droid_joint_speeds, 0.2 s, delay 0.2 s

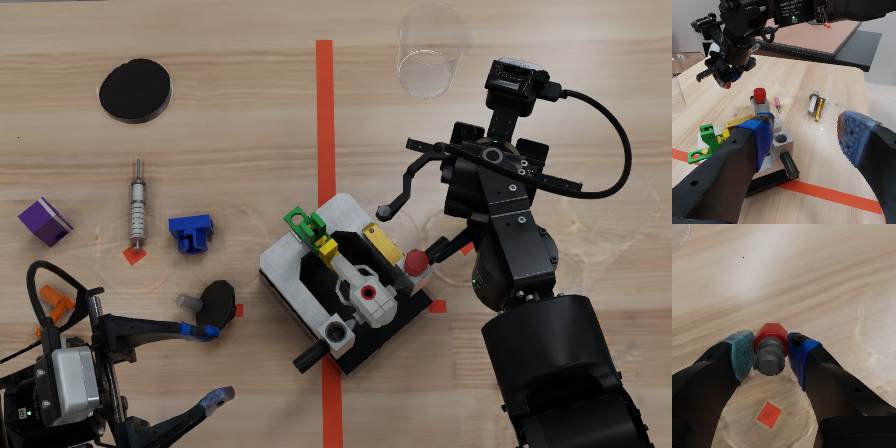R joints 40 4 -19 39 15 -30 -44, 437 -184 67, 47 -26 -84, -35 -93 9, 21. L joints -5 -61 47 89 -19 -38 -49, 211 82 216, 24 -97 -1, -97 -24 2, 40. Camera 129 -4 816, 30 -1 -95, -4 -100 0

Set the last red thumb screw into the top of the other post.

[-0.06, 0.11, -0.06, 0.18, -0.08, 0.06, 0.15, 1.00, -0.43, -0.02, 0.72, -0.16, 0.08, 0.24, -0.58, 0.58]
